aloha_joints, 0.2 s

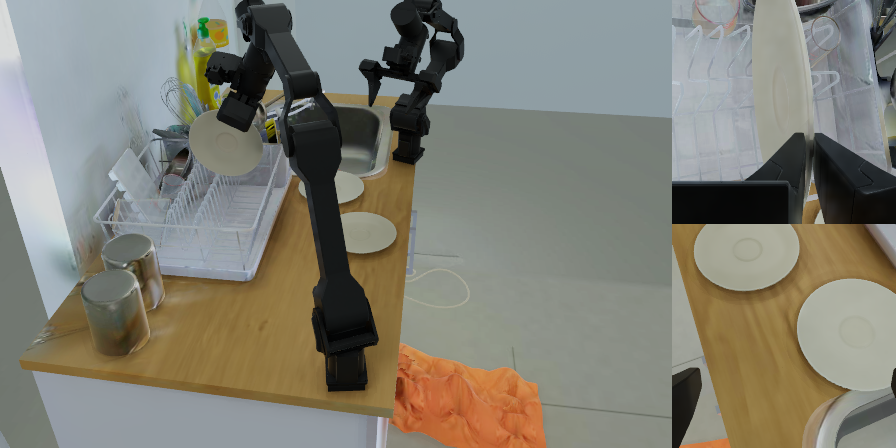R joints 1 19 45 -72 1 1, 38 -261 193, 20 66 -73, 96 -29 0, 86. L joints 18 119 132 -74 -13 -57, 297 -2 260, 45 -28 -85, -2 -95 30, 2. Camera -149 1124 794, 18 -81 -55, -98 -22 0
[0.308, 2.076, 2.307, -1.291, -0.235, -0.993, 0.02, 0.015, 0.337, 0.787, -1.263, 0.014, 0.019, 1.00]

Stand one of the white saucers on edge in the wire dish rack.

[0.300, 2.084, 2.312, -1.324, -0.257, -1.009, 0.00, 0.015, 0.337, 0.787, -1.263, 0.014, 0.019, 1.00]
